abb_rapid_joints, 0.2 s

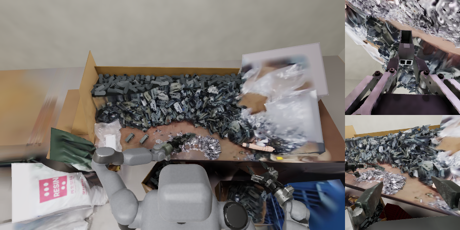R joints -138 58 96 117 62 0 -48, 293 -445 243, 88 38 -27, 39 -92 -2, 88. L joints -10 -56 81 -94 80 17 9, 568 -86 78, 62 -72 -31, 58 69 -44, 25. Camera -104 38 1316, 57 0 -82, 0 -100 1
T_ROB_R: MoveAbsJ [-137.8,58.4,95.8,117.2,61.7,-0.1,-47.7], vmax, fine, tool0;
T_ROB_R: g_MoveTo 88.2;
T_ROB_L: MoveAbsJ [-9.5,-56.0,80.9,-94.1,79.7,17.0,8.7], vmax, fine, tool0;
T_ROB_L: g_MoveTo 24.5;

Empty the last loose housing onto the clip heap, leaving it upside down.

T_ROB_L: MoveAbsJ [-13.7,-57.9,86.6,-95.6,95.6,16.6,16.5], vmax, fine, tool0;
T_ROB_L: g_MoveTo 0.6;
